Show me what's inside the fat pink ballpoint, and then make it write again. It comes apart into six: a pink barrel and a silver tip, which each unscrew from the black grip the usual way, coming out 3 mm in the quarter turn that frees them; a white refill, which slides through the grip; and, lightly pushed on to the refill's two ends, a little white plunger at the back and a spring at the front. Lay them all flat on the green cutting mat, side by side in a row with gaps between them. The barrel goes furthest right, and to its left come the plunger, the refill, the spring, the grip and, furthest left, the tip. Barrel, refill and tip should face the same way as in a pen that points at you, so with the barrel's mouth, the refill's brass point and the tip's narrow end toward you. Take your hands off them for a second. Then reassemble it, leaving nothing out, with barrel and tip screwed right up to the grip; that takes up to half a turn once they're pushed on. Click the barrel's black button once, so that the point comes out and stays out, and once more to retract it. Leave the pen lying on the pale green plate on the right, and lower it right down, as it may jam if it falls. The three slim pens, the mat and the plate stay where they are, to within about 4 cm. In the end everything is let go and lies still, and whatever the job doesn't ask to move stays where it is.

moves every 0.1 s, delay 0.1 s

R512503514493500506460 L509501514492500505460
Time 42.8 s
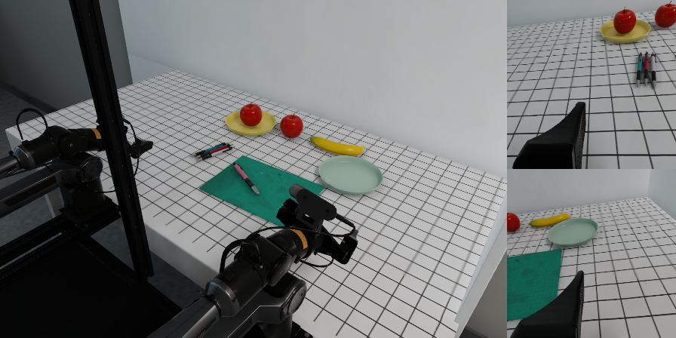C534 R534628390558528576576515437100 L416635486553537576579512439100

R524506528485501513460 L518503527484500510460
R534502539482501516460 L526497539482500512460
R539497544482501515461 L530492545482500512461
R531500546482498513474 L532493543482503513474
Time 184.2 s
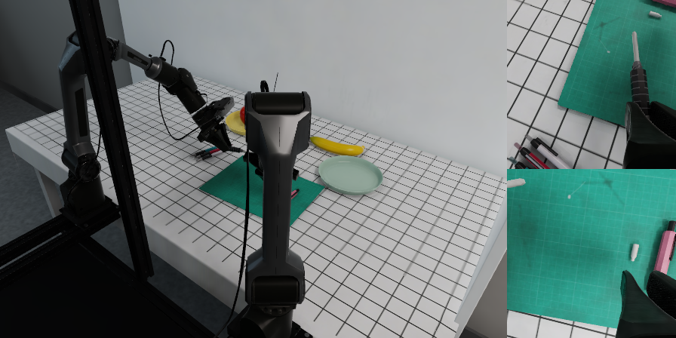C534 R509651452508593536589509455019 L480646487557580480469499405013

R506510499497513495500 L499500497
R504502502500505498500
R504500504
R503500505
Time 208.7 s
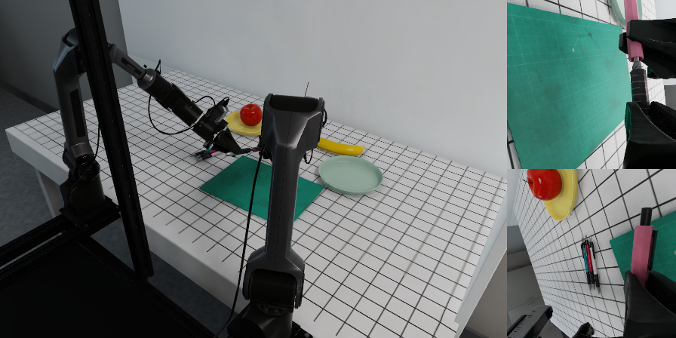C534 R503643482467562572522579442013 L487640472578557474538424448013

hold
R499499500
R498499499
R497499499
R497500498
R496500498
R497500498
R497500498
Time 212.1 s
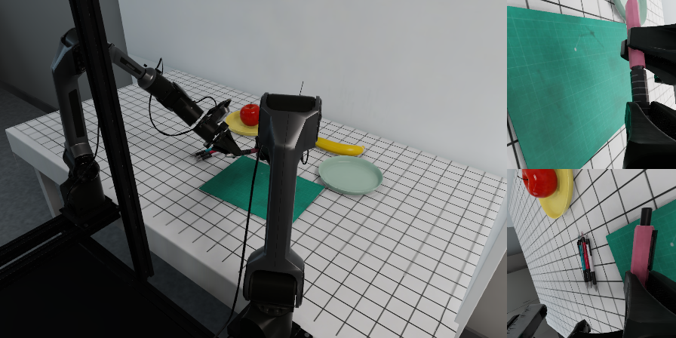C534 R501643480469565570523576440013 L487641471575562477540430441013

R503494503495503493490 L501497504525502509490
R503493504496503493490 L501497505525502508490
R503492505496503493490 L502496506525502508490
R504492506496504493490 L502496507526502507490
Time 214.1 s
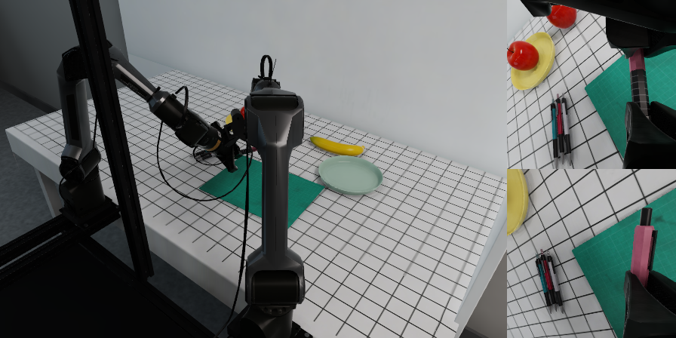C534 R502640479499589545537542417013 L487640473544565562535551422013

R500497505 L497499505504500502490
R500497504 L498499504504500502490
R501498503 L498500504503500501490
R501499502 L498500502
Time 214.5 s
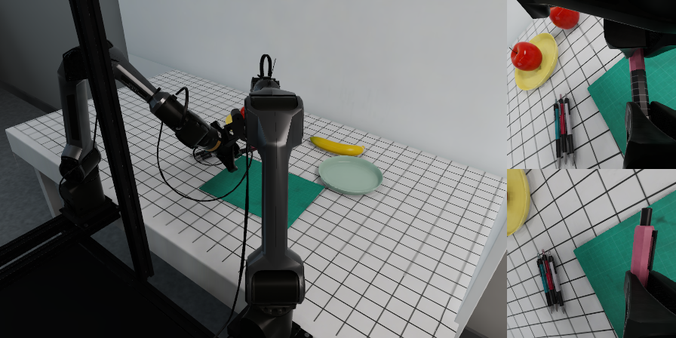C534 R501640479500589545537542417013 L487640474543564563535553423013

L498501502
L498501501
L498501501
L498501501
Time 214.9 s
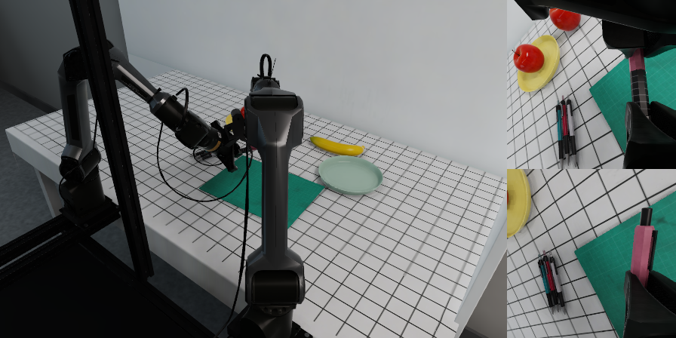C534 R502640479500589545536542417013 L487640474543563564534554423013

L498501501
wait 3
L499501500500499500514
L499500500500499500512
L499500500500500500508
L502499498
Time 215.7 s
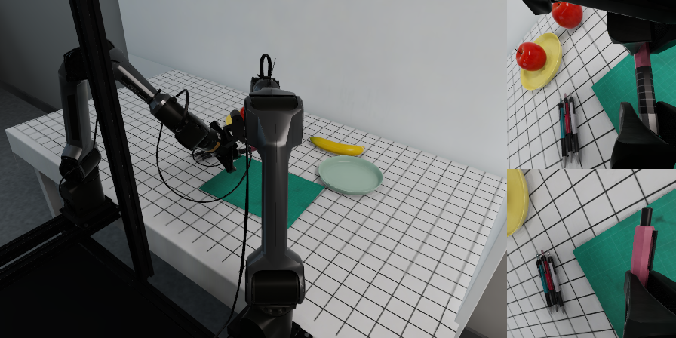C534 R502640479500590544536541416013 L486640475542563566534556425024

L503499498
L504498498
R505499503 L501491492
R510499505 L498483487
R514498505502494496490 L493478487
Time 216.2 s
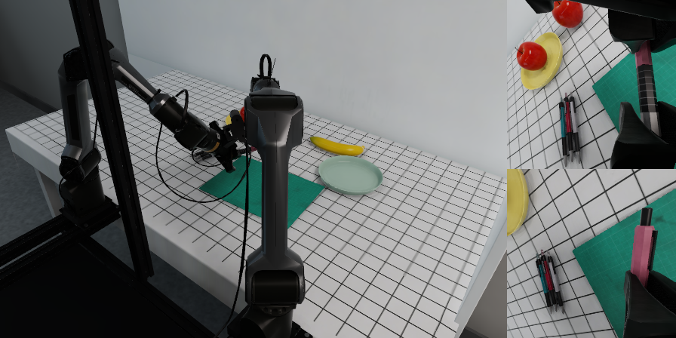C534 R502640479500590544536541416013 L486640475542563566534556425024

R519498503502489494490 L487475491498500499500
R521499499504480490490 L487477498493498498500
R522498496505473487490 L488479503487497497500
R523497493507465483490 L498485506477495494500
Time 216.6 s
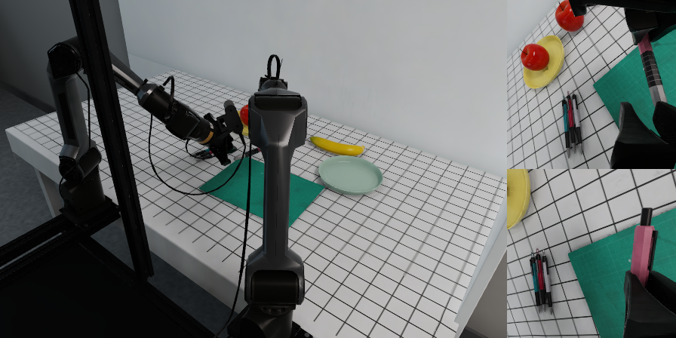C534 R507641479499589545551539424013 L482633472544565563535552422024

R523494492509460481490 L510488507468494490500
R523493491510457479490 L525490505459494486500
R523493491510456479490 L533491502454494483500
R523492490510456479490 L538490501451494481500
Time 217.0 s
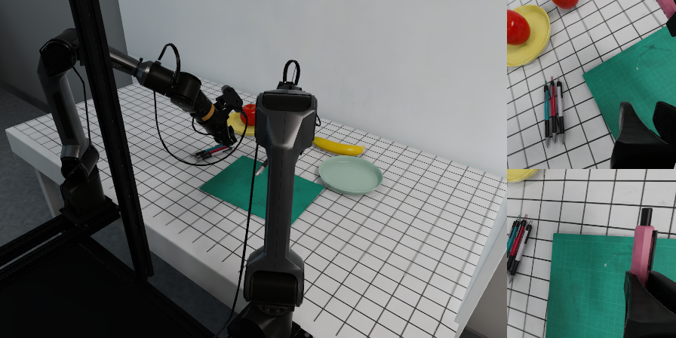C534 R514641474493587549585531458013 L484630476543580541547519414024

R523492490511456479490 L540490501451493481500
R524493490511456479490 L541490502451493480500
R524494490511456478490 L541489504451493480500
R523494489510457478490 L539488504451493481500
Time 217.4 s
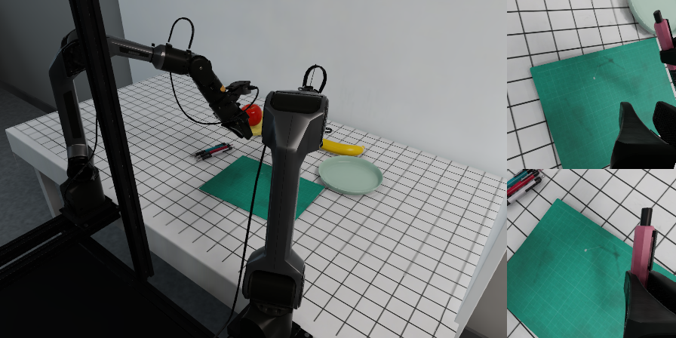C534 R521640471484584552599513509013 L495630477556583500555462426024

R522494487509457478490 L538487504451493481500
R521495485508456479490 L537487503455493482500
R520496484508456479490 L537487502458493483500
R513496490505470486490 L535490497467495486500
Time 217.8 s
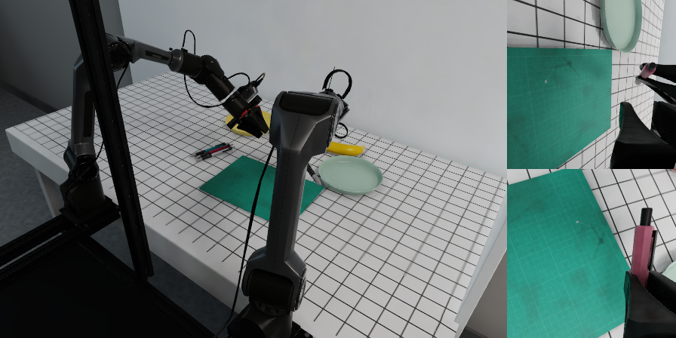C534 R529639466478583551582488556013 L506629479571562468552422465024

R506496496503484493490 L533493493475496488500
R501497500501495499490 L522494494486498492500
R501498501 L513493496494500494500
R501499501 L507491496499501496500
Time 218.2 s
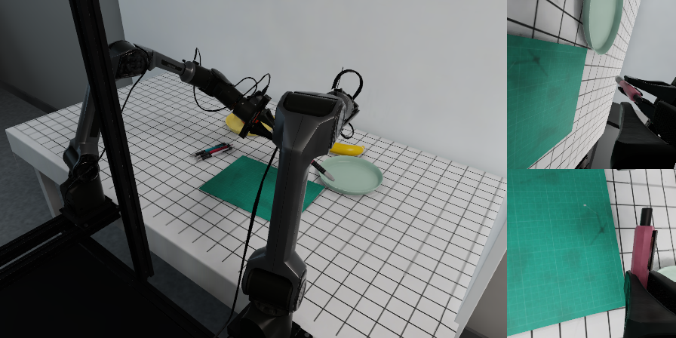C534 R531638465475583549568479570013 L514630479578546458547412491024

L505491497500502496500
L505492497500502497500
L505492497500501497500
L504494497
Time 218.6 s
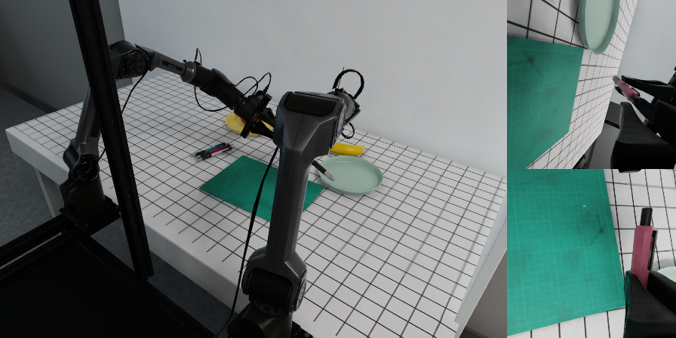C534 R531638465475583549568479570013 L515629478579545457545411491024

L502497497
L501498499
hold
hold
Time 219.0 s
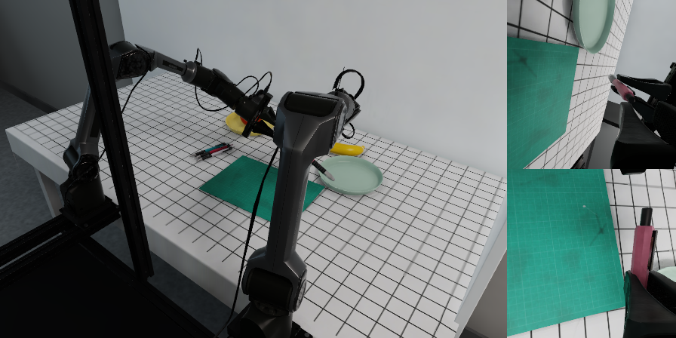C534 R531638465475583549568479570013 L516628478579543457544411491024

hold
L503501498500500500476
L506503496500500500476
L509505494500500500490
L510507494
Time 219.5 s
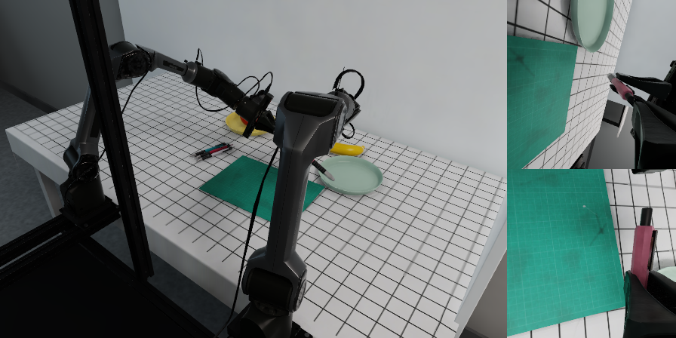C534 R531638465475583549568479570013 L517628476579543456544410491000

L512508494
L514509495
L516510494
L517511493
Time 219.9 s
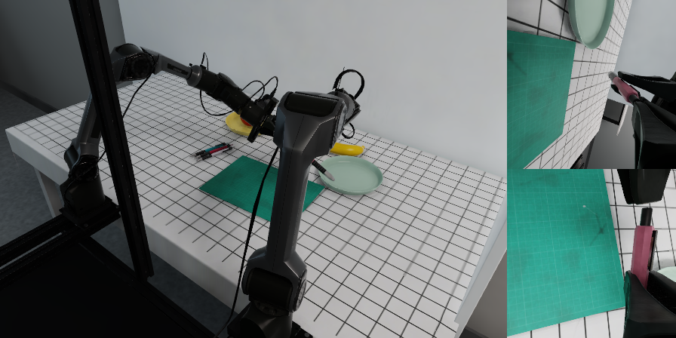C534 R532638465475583549568479570013 L520630473579543455543410491000

L512509496
R497498500 L507508497
R496498501 L504506498
R496498501 L504506498
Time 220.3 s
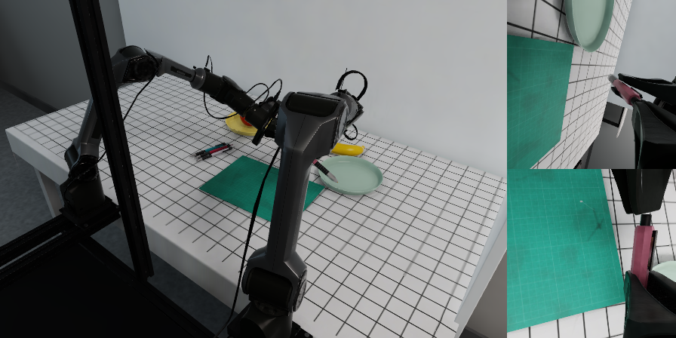C534 R533638465475583549569480569013 L523631472579542456543410491000

R496498501 L504506499
R496498501 L503506499
R496498501 L503505499
R497498501 L502504500
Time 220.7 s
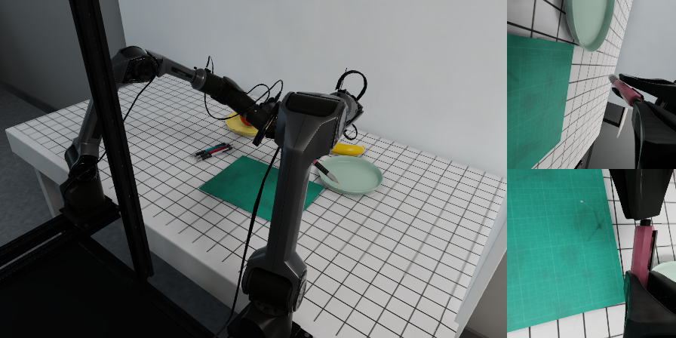C534 R533638465475583549569479569013 L523631471579543456543410491000

R497498501 L501503500
R497498501 L501503500
R497498501 L501503500
R497498501 L495500504
R497499501 L490497509
R497499501 L485494513
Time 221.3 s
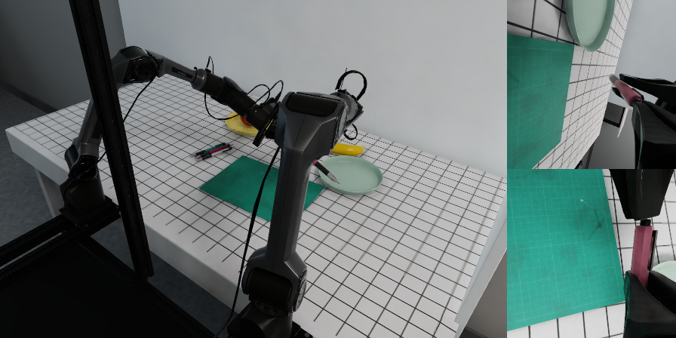C534 R534638464476584549569479569013 L523631471579543456543410491000

R498499500 L481492517
L484493513
R504500498 L488495508
R509501498 L490496503
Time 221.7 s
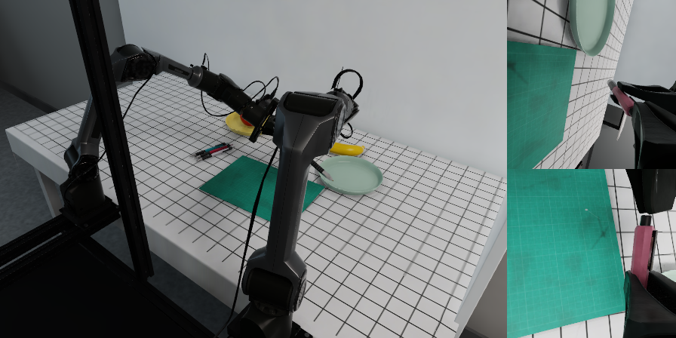C534 R530637466474583549568480571013 L521630475580543458544410491000

R509502498 L491496502
R509502498 L491496503
R508502499 L493496501
R506502499 L495498501
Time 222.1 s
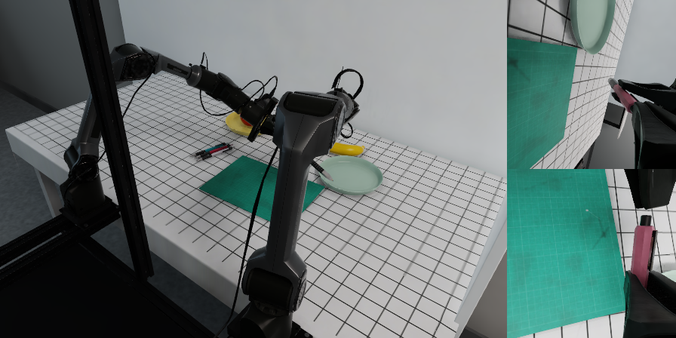C534 R530637465473583549568480571013 L519630475579543457544411491000

R503502499 L498499501
R502502499
R501502499
hold
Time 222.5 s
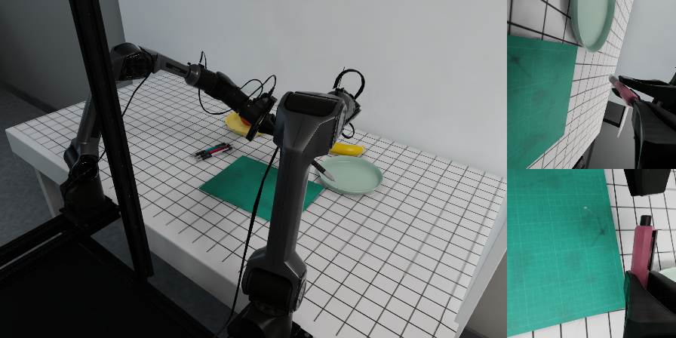C534 R531637465474583549568480570013 L518629475579543456544411491000

hold
L506502496
L512505492
L516507489
L521509486
L517506491
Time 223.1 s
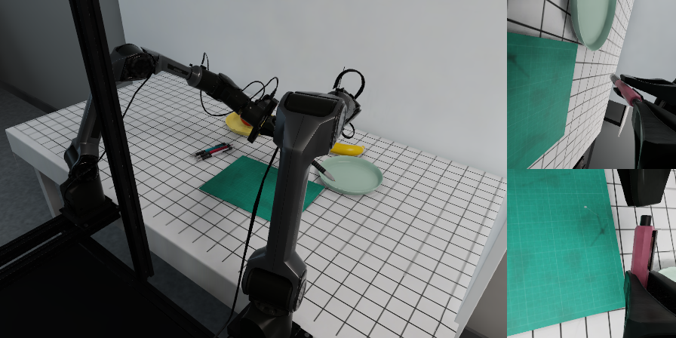C534 R531637465474583549568480570013 L520630474578544456544411490000

L512504496
R496500501 L508503497
R496500501 L507503497
R497500501 L507503497
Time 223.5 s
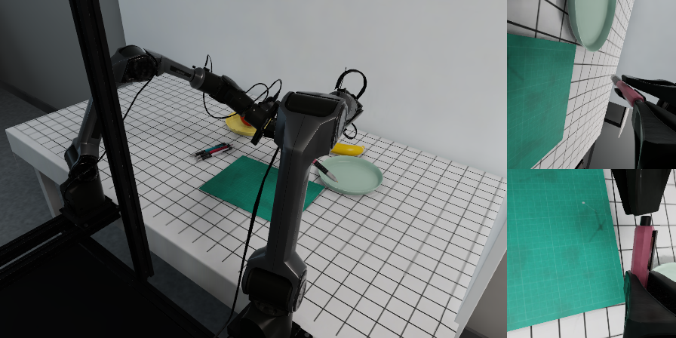C534 R533637464475583549569479570013 L522631472579544456544411490000

R497500501 L507503497
R497500501 L506502498
R497500501 L504502499
R496499501 L503501499
R496499501 L502501498
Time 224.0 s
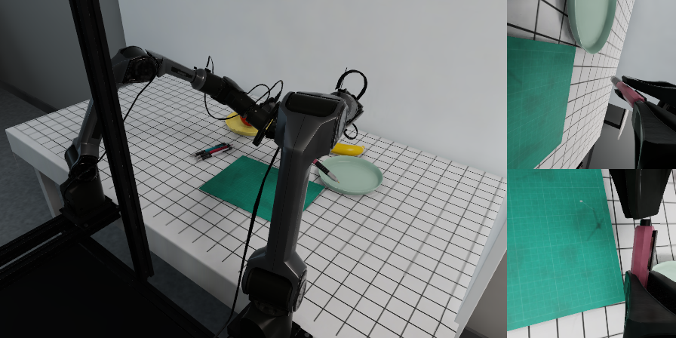C534 R534638465476583550569479569013 L523632472579543457544411491000

R495499501 L501501498
R495499501 L495497502
R496499501 L490494506
R496499500 L485492510
R496499500 L480490514
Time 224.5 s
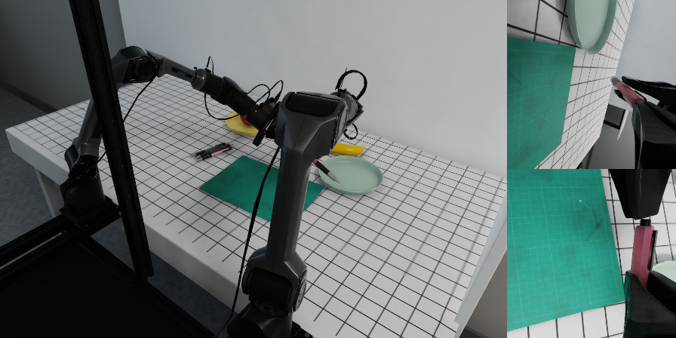C534 R533638465476583550569479569013 L523632472579543457544411491000

L483491512
R503500498 L487494507
R506500498 L490497503
R506500499 L490498501
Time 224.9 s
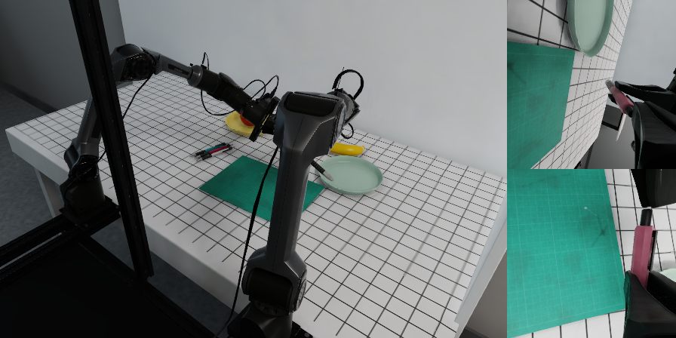C534 R531638465474583549568480570013 L521630475580543458543410492000

R506500499 L490498501
R505499500 L490498501
R504500500 L492498501
R504500500 L495498502
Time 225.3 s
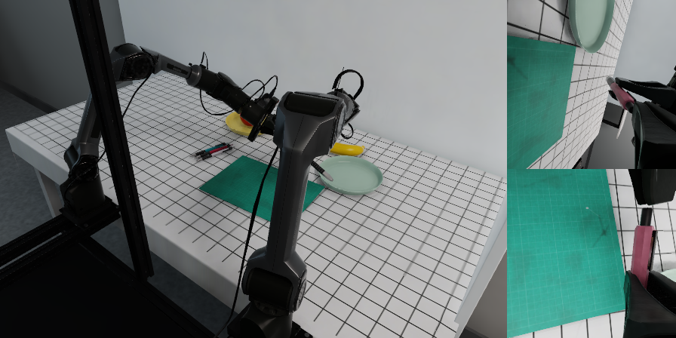C534 R530638465473583549568480571013 L520629475579543457544411491000

R504500500 L498499503
R503500499 L499499502
hold
hold
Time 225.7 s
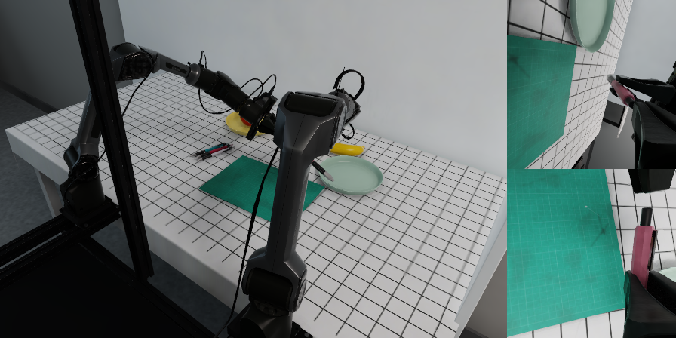C534 R531638465474583549568480570013 L519629475579543457544411491000

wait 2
R521507515498508494490 L479499501
R542514531497516489490 L458497502
R559520544495523484490 L443495504
R565525548495525483490 L439493505
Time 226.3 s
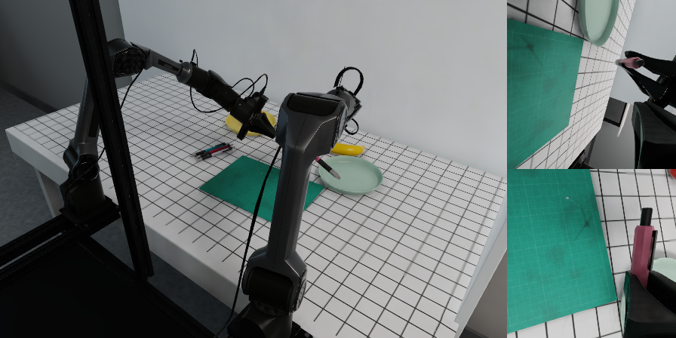C534 R539640470484586549573477564013 L510629476579544457545411492000

R559526544495523484490 L460495503
R553527539496521485490 L481497500
R539528529497516489490 L496499499
R528530521497512492490
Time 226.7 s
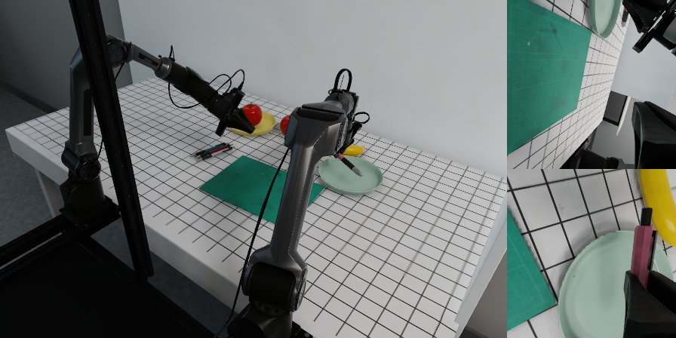C534 R559648484512589544582466546013 L497626477580543457544411492000

R514530512497507495490
R506528507498503498490
R501523504
R500517505
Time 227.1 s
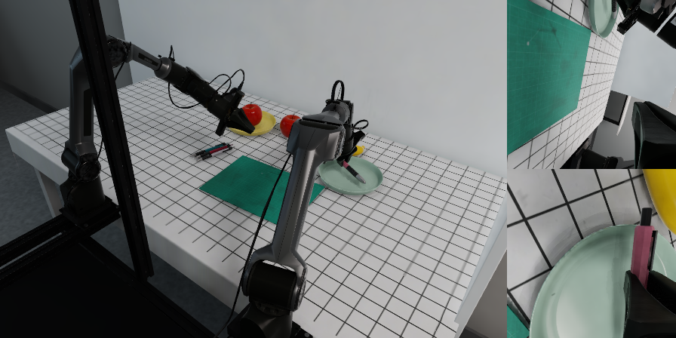C534 R564658486519590539584464541013 L497626477580543457544410492000

R500510506
R500507505
R499505503
R499505503
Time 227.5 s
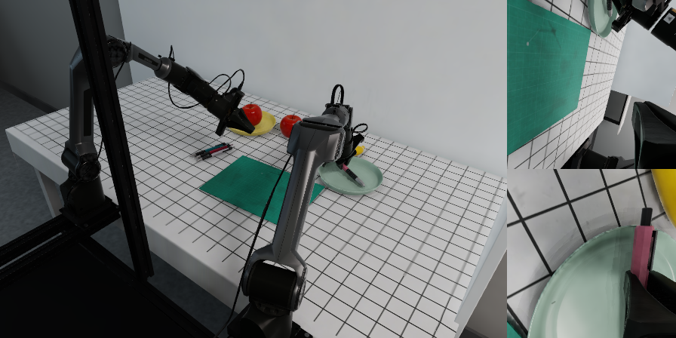C534 R564660487519590539584464541013 L497626477579543457543410491000

R499504503
R499504503
R499503503
R499503502
